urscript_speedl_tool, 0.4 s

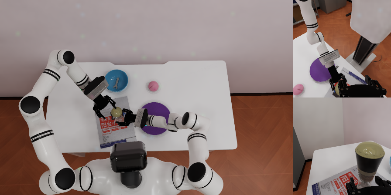R -138 1291 314, -86 46 22, 24 0 97, 61. L -165 1039 278, 40 83 -39, -70 -1 -72, 61. Camera 1392, 1 95 32, 100 -1 0

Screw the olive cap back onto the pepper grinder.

speedl(in_tool([0.034, -0.001, -0.183, 0.00, 0.00, 0.00]), a=5) # right
rq_move(2) # right
speedl(in_tool([0.000, 0.000, 0.000, 0.00, 0.00, 0.00]), a=5) # left
rq_move(0) # left
